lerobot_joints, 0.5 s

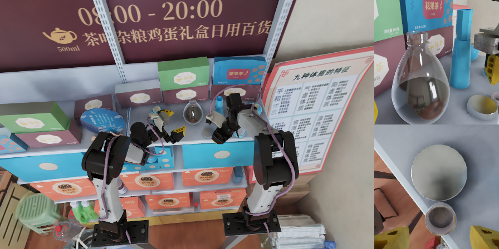R joints 4 98 68 -44 -19 -46, 355 -170 39, 23 34 -91, 80 -60 -2, 47. L joints -17 114 41 75 42 -3, 399 7 104, 51 -86 3, -86 -51 2, 94. Camera -153 -19 867, 57 -2 -82, -7 -100 -3
{"right_j1.pos": 4.3, "right_j2.pos": 97.9, "right_j3.pos": 67.7, "right_j4.pos": -44.3, "right_j5.pos": -18.7, "right_j6.pos": -45.8, "right_grip.pos": 50, "left_j1.pos": -17.5, "left_j2.pos": 114.0, "left_j3.pos": 41.1, "left_j4.pos": 75.5, "left_j5.pos": 41.7, "left_j6.pos": -2.7, "left_grip.pos": 99}

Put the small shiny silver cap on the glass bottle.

{"right_j1.pos": 5.3, "right_j2.pos": 100.4, "right_j3.pos": 66.9, "right_j4.pos": -40.3, "right_j5.pos": -17.9, "right_j6.pos": -45.3, "right_grip.pos": 50, "left_j1.pos": -17.5, "left_j2.pos": 114.0, "left_j3.pos": 41.1, "left_j4.pos": 75.7, "left_j5.pos": 41.7, "left_j6.pos": -2.7, "left_grip.pos": 100}
